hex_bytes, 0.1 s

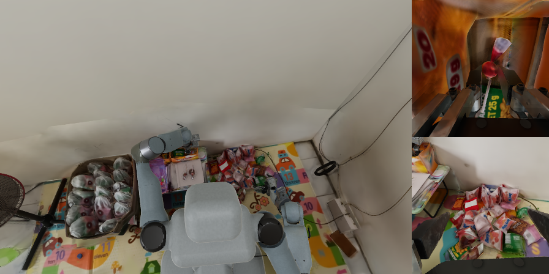R 298 1249 413, -32 57 76, 92 0 39, 101. L -141 1410 661, 0 99 11, 20 11 -97, 20. Camera 1635, -1 88 48, 100 1 0

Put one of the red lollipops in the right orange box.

8008008008008008000007F67F9823800800800FFF
